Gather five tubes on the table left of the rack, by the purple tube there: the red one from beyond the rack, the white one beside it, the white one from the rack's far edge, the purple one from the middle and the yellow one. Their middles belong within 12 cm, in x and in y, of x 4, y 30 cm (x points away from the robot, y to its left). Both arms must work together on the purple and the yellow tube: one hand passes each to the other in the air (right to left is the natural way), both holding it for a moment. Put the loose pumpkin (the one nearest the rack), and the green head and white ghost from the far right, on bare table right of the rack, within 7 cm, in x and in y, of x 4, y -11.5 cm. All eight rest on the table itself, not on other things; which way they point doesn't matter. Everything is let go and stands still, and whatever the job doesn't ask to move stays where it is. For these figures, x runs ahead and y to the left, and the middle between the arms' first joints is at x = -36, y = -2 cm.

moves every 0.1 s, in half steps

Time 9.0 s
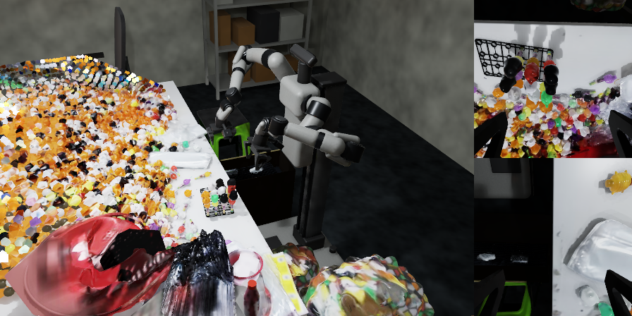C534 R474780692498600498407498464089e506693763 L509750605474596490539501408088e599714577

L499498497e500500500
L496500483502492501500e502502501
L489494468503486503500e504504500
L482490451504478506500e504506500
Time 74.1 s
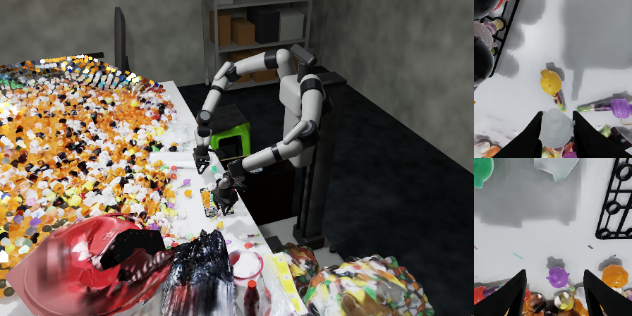C534 R448797656484598489526494404050e487701728 L481792576491599496567503426025e558696579

R477496487500474504500 L572506484496518499490
R478496483500474504500 L573508487498518499490
R478496485500474504500 L574510485499516497490
R480498486500472504500 L568524485499516497490
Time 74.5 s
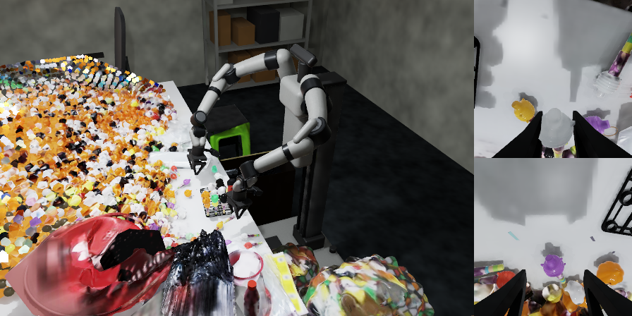C534 R442797654482598487544496410050e486701723 L495795574491599495557501418025e566693577

R479498488500472504500 L562536489498516499490
R483498487501476503500 L558540494501514498490
R493498491500486500500 L542528496501506496490
R492498488500488500500 L517526494
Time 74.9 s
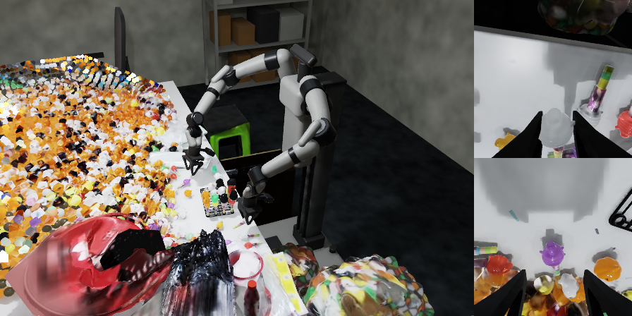C534 R439796653481597485555498417050e485702720 L504801573493600496550500414025e570694577

R486500491500486500500 L504528495
R485500490499488502500 L505532498499502502490
R492502493500490500500 L505530498
R496502494501492498500 L501522498
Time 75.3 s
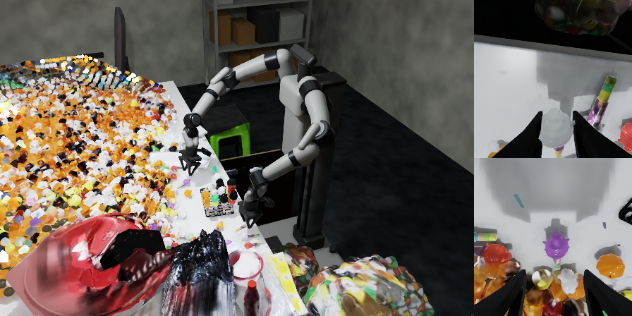C534 R435796652481597484562499422050e485703716 L506806572492600495549500413025e569696576

R496500494501494498500 L501518498
R500500494 L499514497
R500500494498496499500 L499514497
R500500496498494499500 L499512497
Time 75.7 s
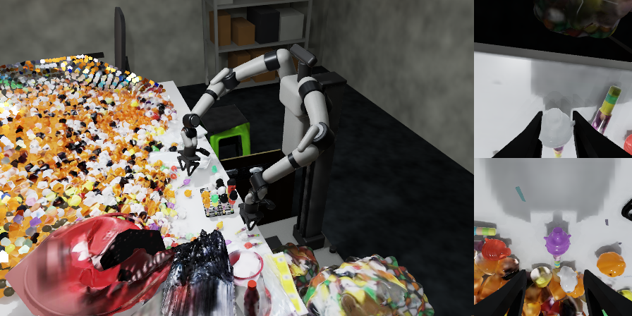C534 R433796651481597483564500424050e485703714 L506809572492600495549500413025e569698576

R497500497 L499512497
R497500497501496498500 L497512497
R501500496 L497508497
R506502496 L496504499
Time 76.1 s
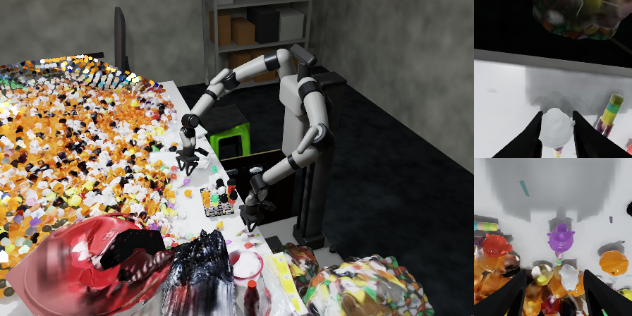C534 R432796651481597483566500425050e485703713 L507811572492600495549499413025e568699576

R505502498 L496500499
R504500500 L496500499
L494500498
L494500498
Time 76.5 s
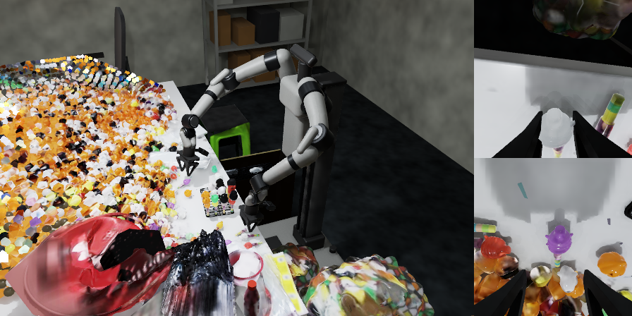C534 R433796651482597483566499425050e485704713 L507811572492600495549500413025e568699576

hold
hold
hold
R496522488495502507500
R491542479491502512500
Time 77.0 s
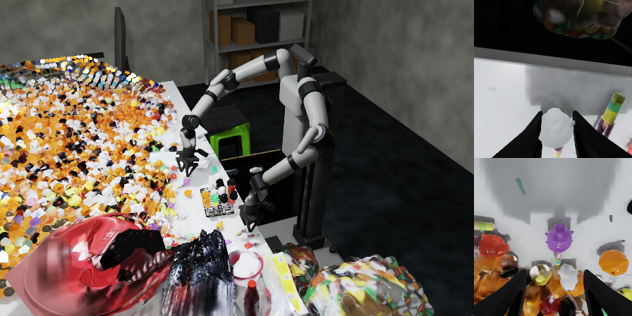C534 R431798649479596481566499424050e485705713 L506811572492600495549500413025e568699576

R496540483493502508500
R504534491
R496530499
R495530502499502504500
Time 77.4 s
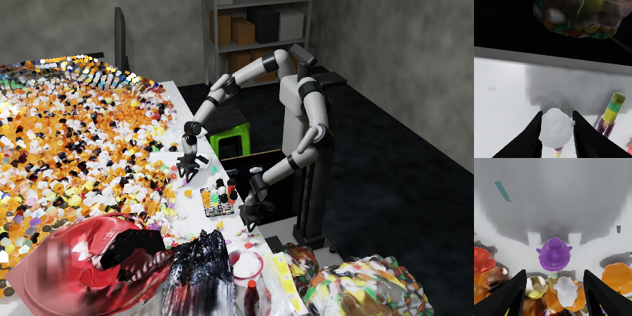C534 R432805648476595479565500424050e485710712 L506811572492600495549500413025e568699576

R500530500
R500522500
R501518498
R499514497
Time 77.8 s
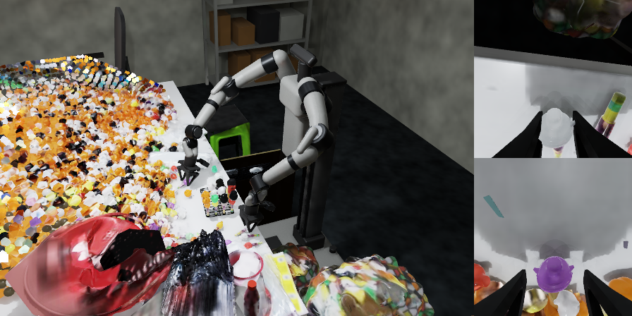C534 R432809648476595479565500424050e486712711 L506811572492600495549500413025e568699576

R499512497
R498512499
R498512499
R498512499
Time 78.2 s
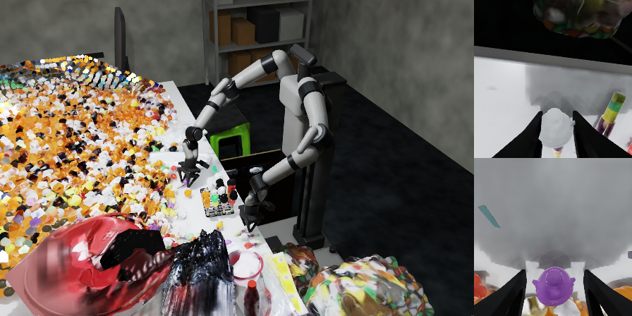C534 R432811648476595479565500424050e486713710 L506811572492600495549500413025e568699576

R497506497
R496502499
hold
hold
hold
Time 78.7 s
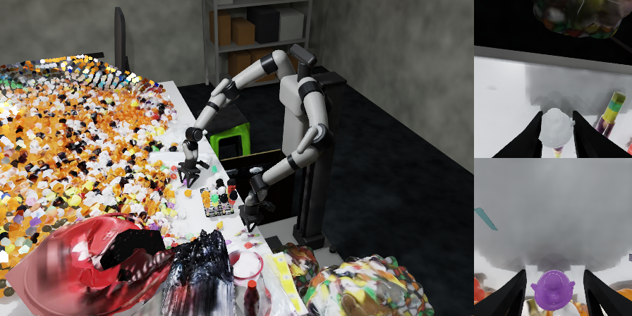C534 R432812648476595479565500424050e486714710 L506811572492600495549500413025e568699576

R498500499497500501460
R500500500497500501460
R499500502499500502464
R499500504500500500476
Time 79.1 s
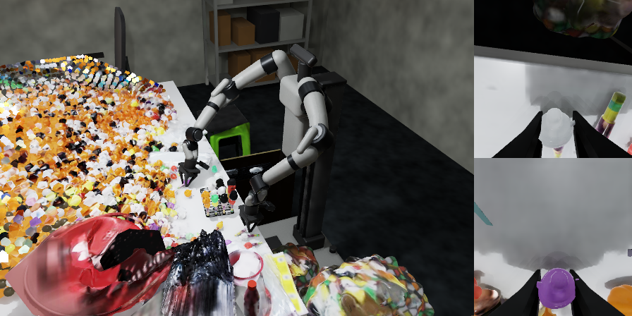C534 R432811647475594477565499424025e486714710 L506811572492600495549500413025e568699576

R499500504500502500476
R499502504500500500476
hold
hold
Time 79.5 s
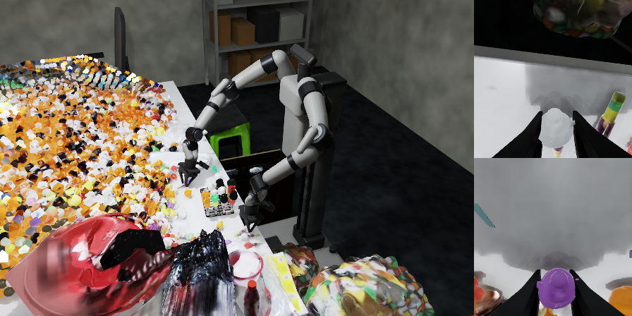C534 R431812647475594477565499424025e486714710 L506811572492600495549500413025e568699576

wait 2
L502500501500500500517
L502500501500500500517
L500500500500500500515
hold
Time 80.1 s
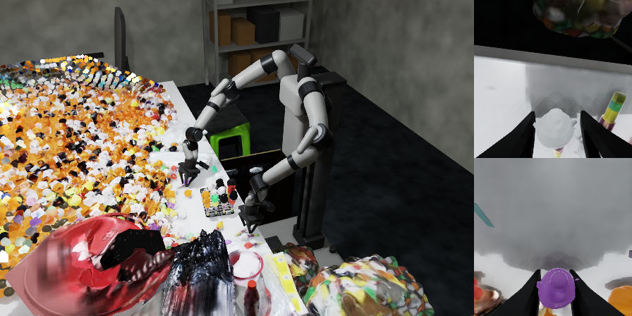C534 R432812647475594477565499424025e486714710 L506811572491599495549500413038e568699576

hold
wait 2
R501478498 L502474501
R503456499 L502448501
R509430499491504496490 L489416511511502504500
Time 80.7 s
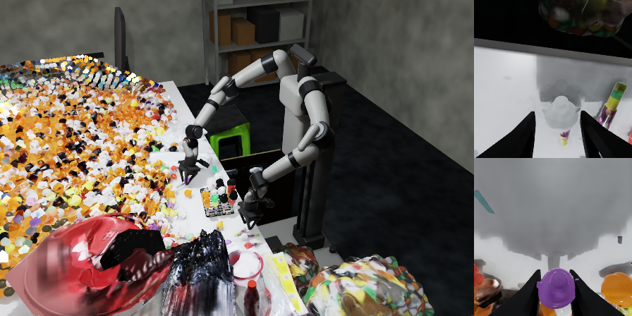C534 R433806646476594474565496424025e486711713 L505805574491600497549502413038e570696576

R516422497483508494490 L484400515519500505500
R519440505482510491490 L475412527522500508500
R521458506484510492490 L463426531522502510500
R528466500482508491490 L468438539524502509500
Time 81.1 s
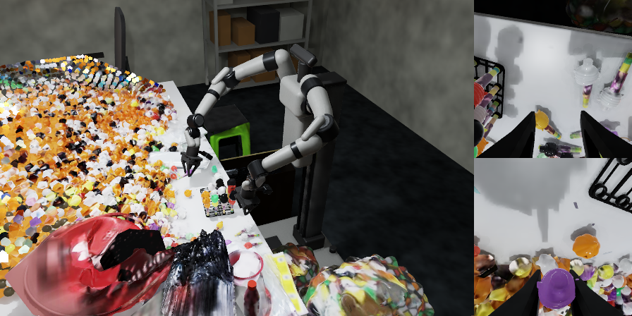C534 R437794644480591463561482423025e486705723 L500789580486598513547518414038e572690577

R519480501489504494490 L482462525516500504500
R519482501489506496490 L479464526515500506500
R533476491483506494490 L468456539521502508500
R541474492480506490490 L457448546524502509500
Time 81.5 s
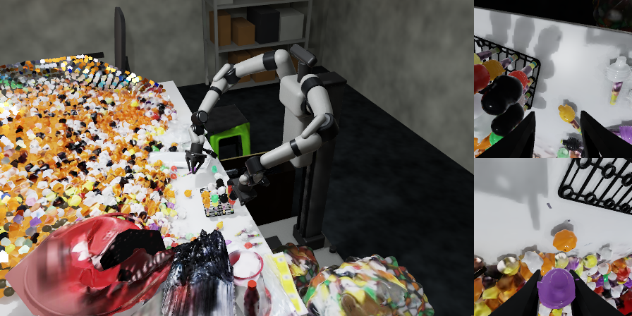C534 R443790643482587454557471423025e487703729 L496782586483595526546531417038e572689577

R522484498488506493490 L471464532515500506500
R524486498488506491490 L471472536515500506500
R537482493485506490490 L465468547521502508500
R548480490481506489490 L455460558524504509500
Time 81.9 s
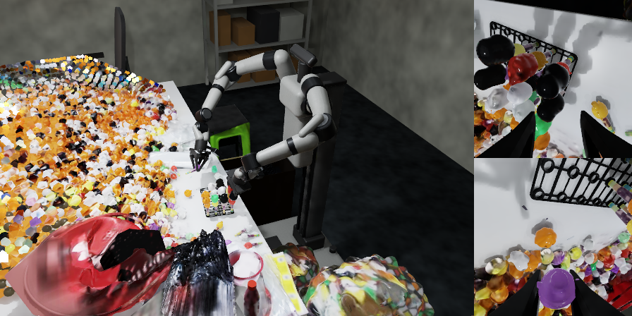C534 R448785641484582445553460425025e488702735 L490775595478590538544543421038e569689577

R529490496488504493490 L470474536515502506500
R529490498488504493490 L473482539516502504500
R538484491484506492490 L464478551521500506500
R547482490481506489490 L453472563526502510500
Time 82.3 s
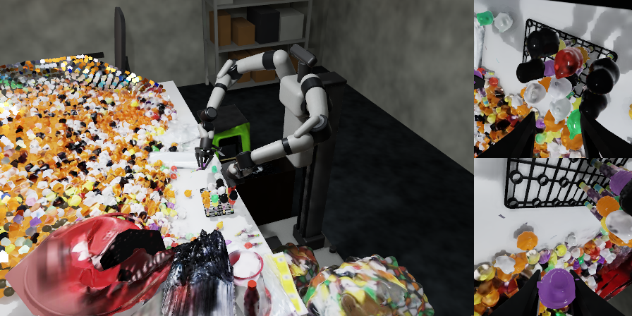C534 R455782639485576437549450428025e490702740 L483771604475584549541555427038e566691577

R529490496488506491490 L471484543517502506500
R529488498488506491490 L472488541516502504500
R537482493482506491490 L463486552521500506500
R545482489481506489490 L456484565525502507500
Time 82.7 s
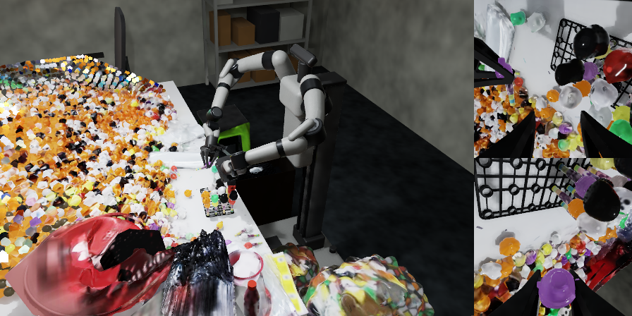C534 R461779637487569429543440433025e492702743 L476768613473576559537565434038e561694578

R531492497488504491490 L472490545516502504500
R527490497492504493490 L475492531507500503500
R526488495493504495490 L474490529
R528490493493502495490 L474490531
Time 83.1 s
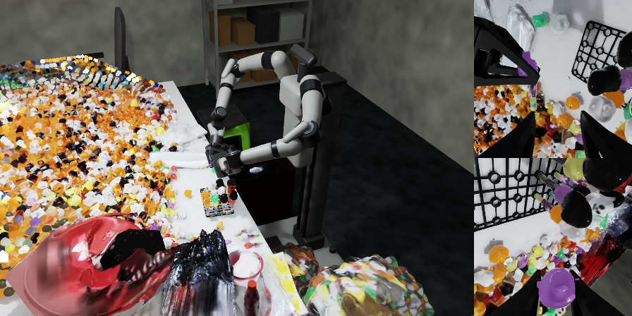C534 R466776636487565425540434436025e493703746 L472767621472571564536570438038e557697579

R523492496493502495490 L480494525
R518494498496502494490 L485496518500500500500
R518496498498502495490 L486496514
R513496499 L489498511
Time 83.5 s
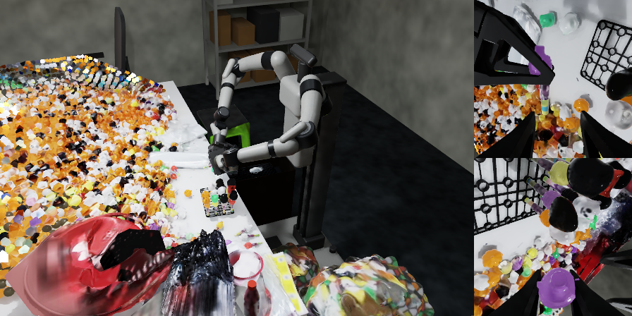C534 R469775635487562423538431438025e494703747 L470766624472571565536570439038e555698579

R513498499497502497490 L490498509
R511498500 L491496507500498500500
R513500500 L491496507
R511498498499500497490 L491498507
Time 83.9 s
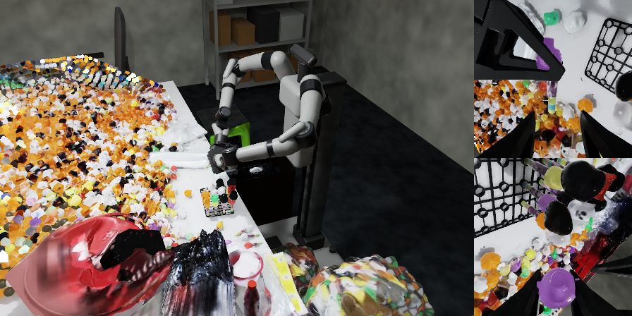C534 R471774635487561422537430439025e494703748 L468766626471570565536571439038e554698580

R509498499 L493498508
R506500500 L495498502
R506500502
hold
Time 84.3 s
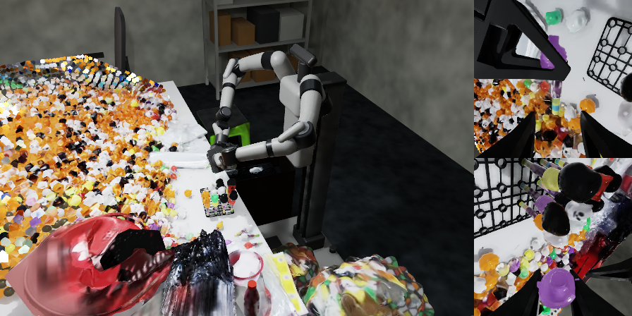C534 R472774635487561422537430439025e494703748 L467765627471570565536571439038e554698580

hold
hold
hold
hold
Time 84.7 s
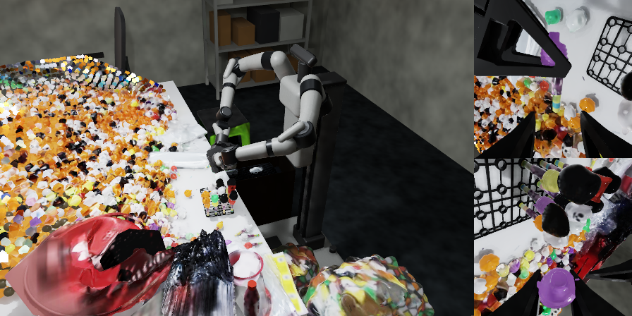C534 R472774635488561422537430439025e494703748 L467765627471571565536571439038e554698580

hold
hold
hold
L495512513500500500493
L493520525502500501493
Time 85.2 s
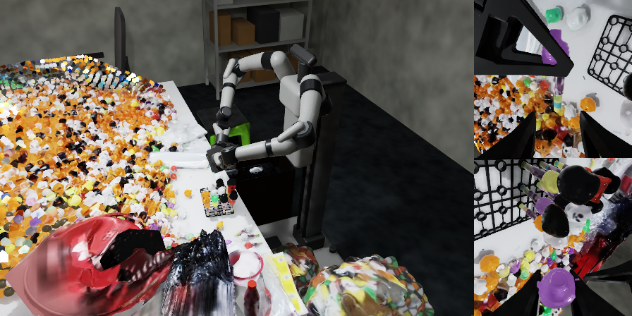C534 R472774635488561422537430439025e494703748 L466766627471571564536571439037e554698580

L495518526502502501495
L499520519
L496518516
L496518516
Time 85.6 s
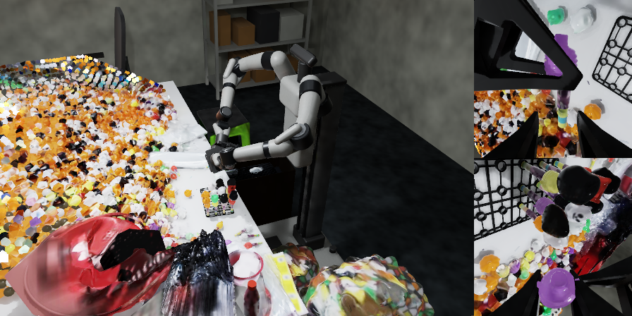C534 R472774635488561422537430439025e494703748 L465769632471570565536571439033e551701581

L497516514
L498512510
L498512506
L498512506
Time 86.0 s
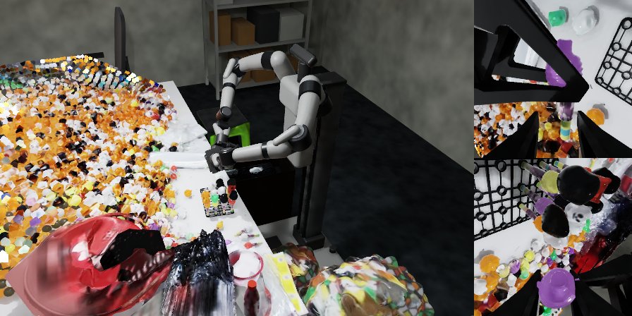C534 R472774635488561422537430439025e494703748 L464770634471570565535571440033e550702581

L500512506
L500512506
L501510503
L502506501
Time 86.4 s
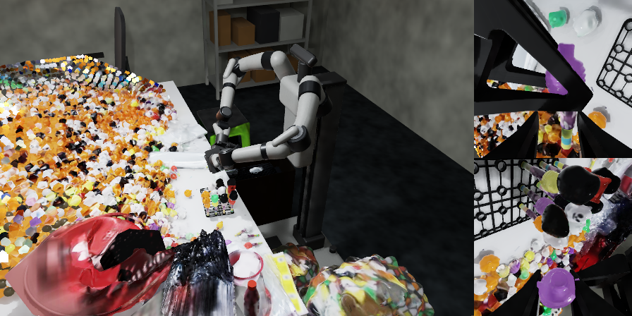C534 R472774635488561422537430439025e494703748 L464772635471570566535572440033e550703582

L501506498
L501506498
L501504498
L501504498
L501502498
L499502497
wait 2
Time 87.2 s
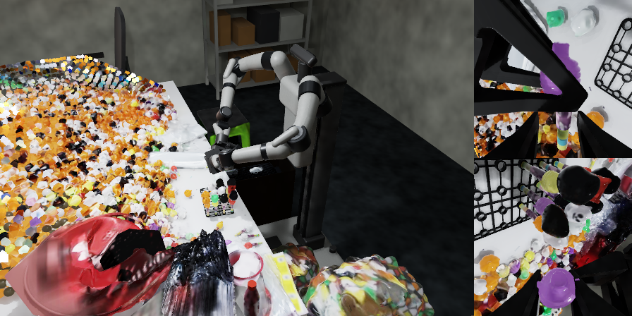C534 R472774635488561422537430439025e494703748 L464773635471570565536571440033e550704582

L500498500500500500467
L500498500500500500467
L499498502500500500482
L499496502502500501491
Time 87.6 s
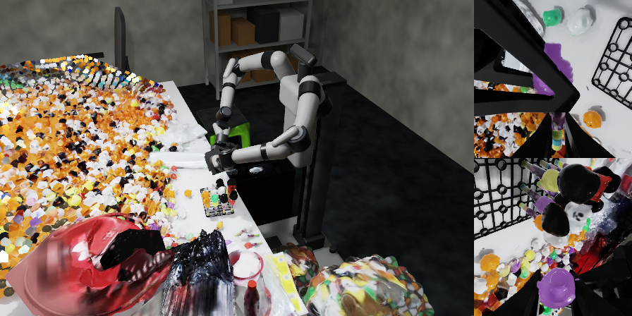C534 R472774635488561422537430439025e494703748 L464773634471571564536570439010e550704582

L499496502502500501491
L499496502500500500491
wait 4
R500500500498500499519
R500500500498500499519
R501502498500500500517
R498500499
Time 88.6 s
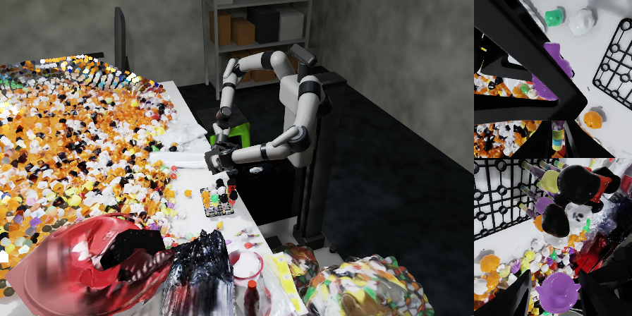C534 R472774635488561422536429439042e494702748 L464773634471570565537571440010e550704582

hold
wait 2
R500490513 L508488484
R503480527 L516476468
R487486534504502500500 L530478447494500498491
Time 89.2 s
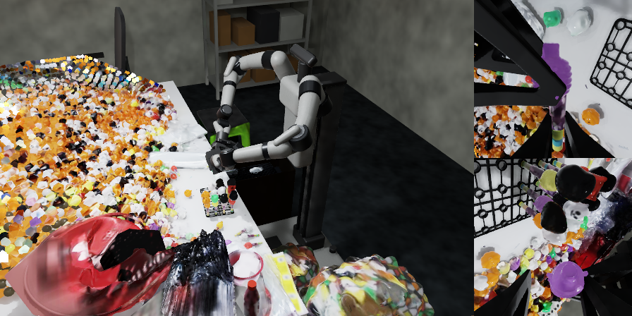C534 R473772637488561421537429440042e495701750 L465772633471571564536570439010e551702581

R472500534511504500500 L539484436491500495491
R458512538515508501500 L537490435489500494491
R439530543522514504500 L541500424485498490491
R434540539526514504500 L546502423483498487491
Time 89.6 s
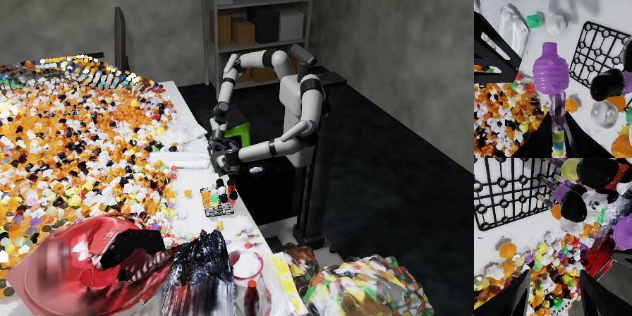C534 R468773641486566426535434434044e496698750 L472769622474575560538566435010e556697579

R467522509520504499500 L542500434483500489491
R471512491517502500500 L544504435483500489491
R469516493519504501500 L545508431482500487491
R470520495519504501500 L544510433483500487491
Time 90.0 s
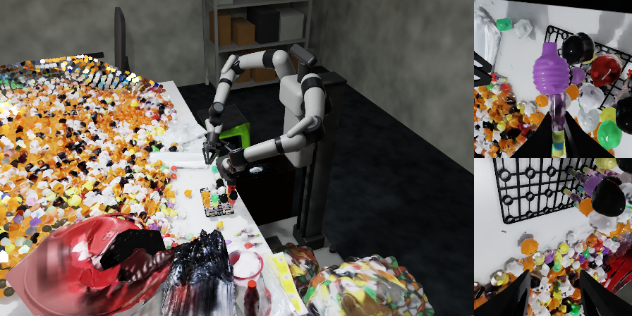C534 R460778643484577438531445423044e493699746 L480769609481584551543554427010e561692578

R470518489519504501500 L540516434483500487491
R470518484519504501500 L541524432482500487491
R472518483517504500500 L539528436482500487491
R475518482517504500500 L535536441483500487491
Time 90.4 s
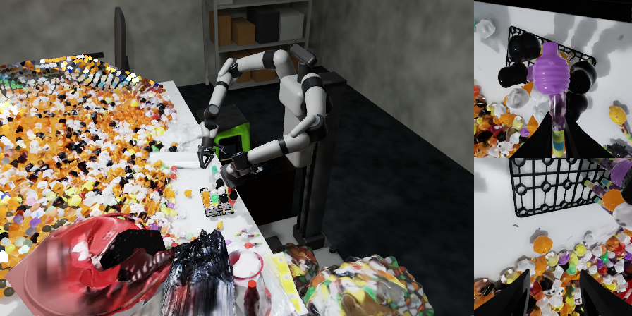C534 R455782642482584448529454416044e490700740 L486773599486590542546543422010e563690578

R475520482519504501500 L533546442483500487491
R475518480519502501500 L529548447483500487491
R477518476517502500500 L525554456483502487491
R475518476519504501500 L520560463483502487491
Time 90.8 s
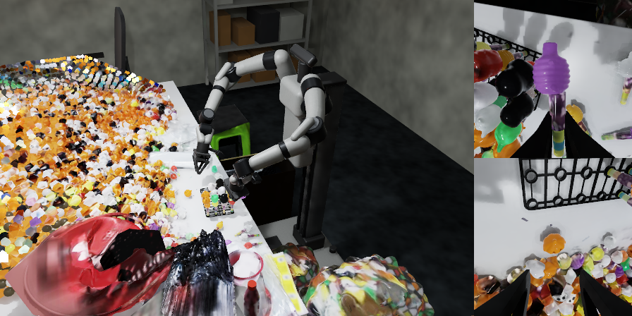C534 R448787639479590463526468409044e487703731 L492784585494596528550527418010e562693578

R479518475517504500500 L516560470485502488491
R482518474517504500500 L512564473488502491491
R481518476517504500500 L507564477493500495491
R486518475517502500500 L504562484497500497491
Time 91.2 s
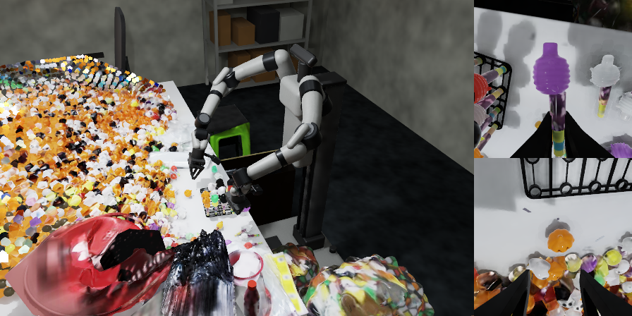C534 R443791635477594475523481405044e485706721 L495796579500598520550517415010e558700578

R494512481511500500500 L502540494
R493510480507500498500 L497532501e496530499
R486514486507502498500 L496532500
R486514486506502500500 L500532500
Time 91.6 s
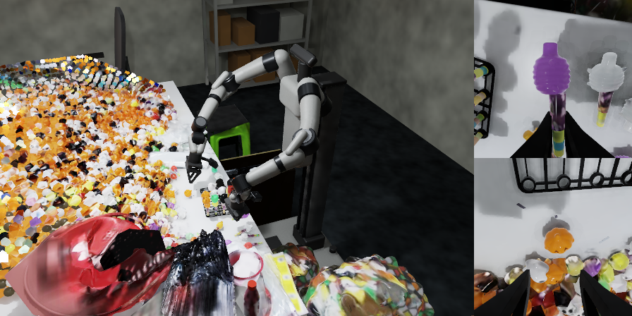C534 R440793632478596481521485403044e485708715 L495803578500598519550517415010e557705578

R494512487506500500500 L507532505
R493508489506500500500 L501524503
R492506493 L493514502
R494504493 L493512502
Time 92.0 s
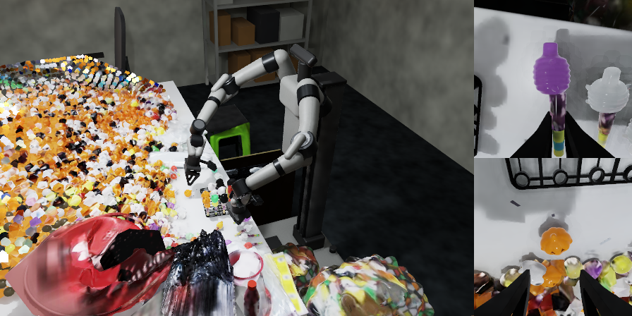C534 R439795630478596483520488403044e485709711 L496807578501598520550516415010e556708579

R496506494504498501500 L495512502
R496504494 L497512501
R496504494504500501500 L496510500
R495504496 L496510500
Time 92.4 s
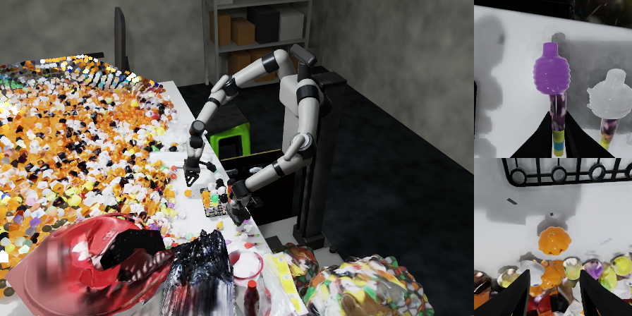C534 R438796629477596485520489403044e485710709 L495809578501598520550517415010e555710579

R496504499 L497508501
L499508502
L501508503
L501508503
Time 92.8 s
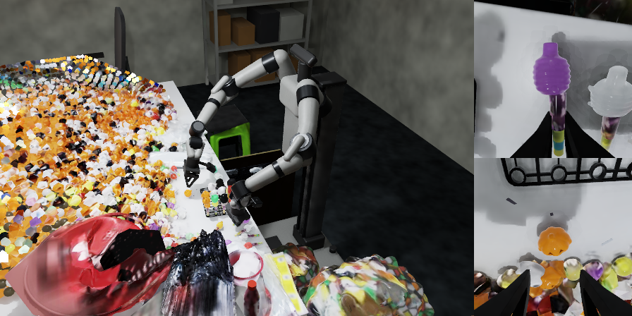C534 R438796629477596485520490403044e485710708 L495809578501598520550517415010e555710579

L501508503
L501506503
L501506503
L501506503
L501506503
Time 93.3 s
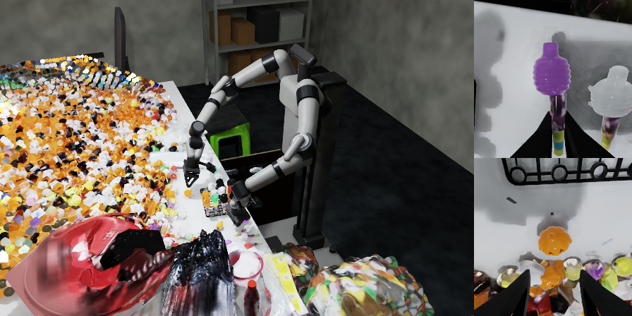C534 R438796629477596485521490403044e485710708 L495810578501598520550517415010e555710579

R500500500503500499510 L501506503500498500519
R500500500503500499510 L501506503500498500519
R501498498500500500506 L501504503500500500516
hold
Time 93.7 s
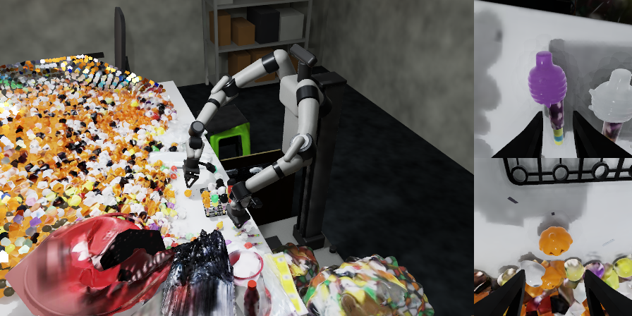C534 R438796629477596486521491403052e485710707 L495811578500598520551517416025e555710579

hold
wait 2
R496514494 L501478498
R489528489 L501460498
R493542489 L501438496
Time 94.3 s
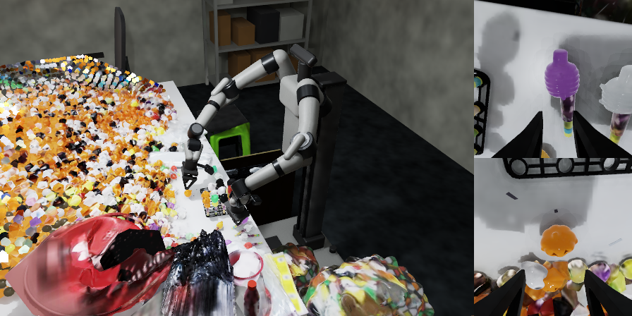C534 R435799629476596487520492402052e486712704 L494806580499598521550519416026e556708579

R505544487 L509434486
R506536489 L511444487
R505528491 L516458485
R502522494 L523470485
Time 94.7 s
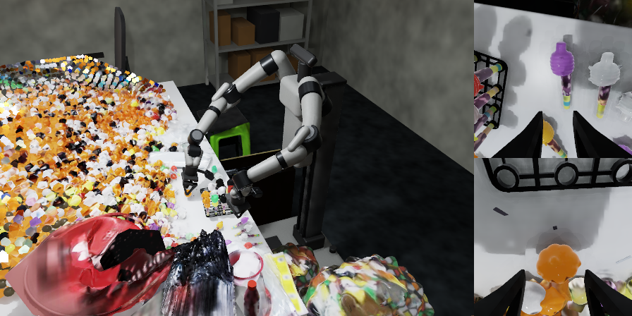C534 R436806628477596487520492402052e487716701 L494796579499598521550519416026e559701578

R504520495 L525478484
R504516495 L519482488
R504512495 L515484493
R502510494 L513486494
